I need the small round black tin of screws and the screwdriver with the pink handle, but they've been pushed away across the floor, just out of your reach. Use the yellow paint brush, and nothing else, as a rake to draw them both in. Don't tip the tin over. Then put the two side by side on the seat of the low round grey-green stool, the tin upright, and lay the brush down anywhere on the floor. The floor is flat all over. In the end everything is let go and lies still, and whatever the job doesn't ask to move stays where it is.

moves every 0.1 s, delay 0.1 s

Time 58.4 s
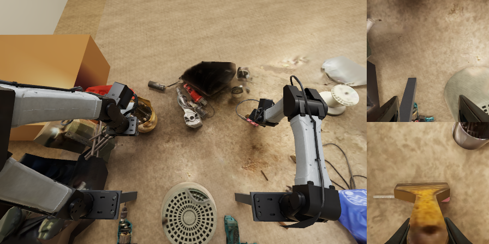C569 R609729344532586541581497442029 L443659297498600504600502499055

R473489477500504502490
R475489478500503502490
R473489477501503502490
R472489475501503502490
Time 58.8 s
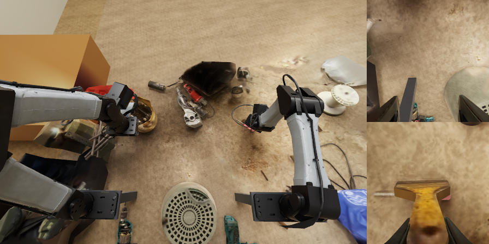C569 R602729336531587539581498441029 L443659297498600504600502499055

R473489476501503502490
R471489476500503502490
R471490475500503502490
R473489476500504502490
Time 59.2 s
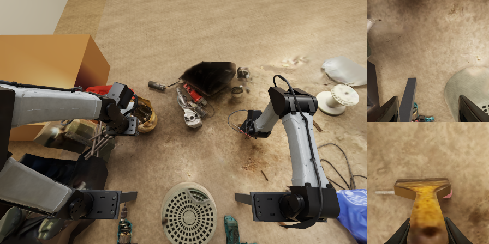C569 R594729327529588537581498441029 L443659297498600504600502499055

R472490473500503502490
R472491472500504502490
R474491473499504502490
R474491471499503502490
